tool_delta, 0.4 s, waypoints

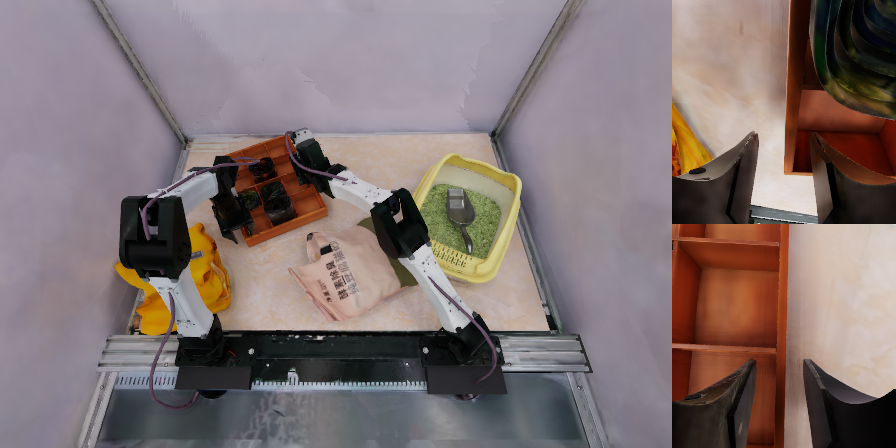R -130 824 675, -37 54 76, 90 0 45, 39. L -312 836 446, -4 100 5, 90 1 44, 39. Camera 874, -3 87 50, 100 4 0

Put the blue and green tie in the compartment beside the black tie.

R506501488499495500501 L492495473502496500499
